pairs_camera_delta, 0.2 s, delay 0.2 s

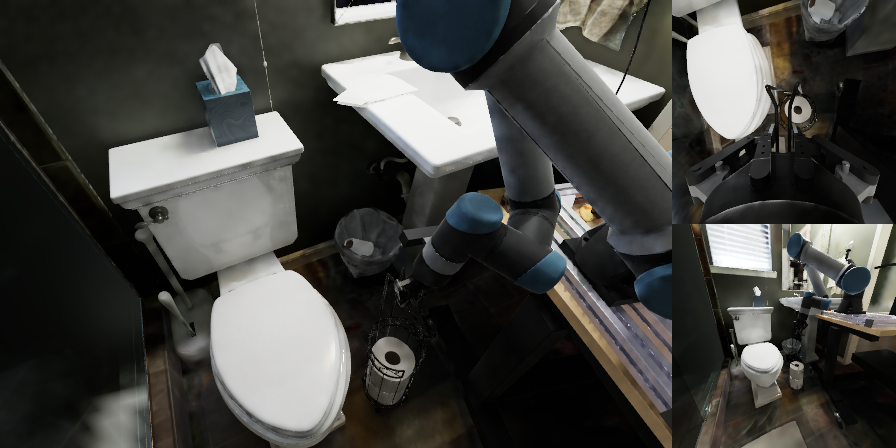R 165 167 744, -22 65 73, 92 -11 38, 24. Camera 1275, 0 -69 -72

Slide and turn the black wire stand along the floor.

position x=-1 y=+3 z=+2 rotation rx=+0.0 ry=-0.2 rz=+0.1 grip=-24
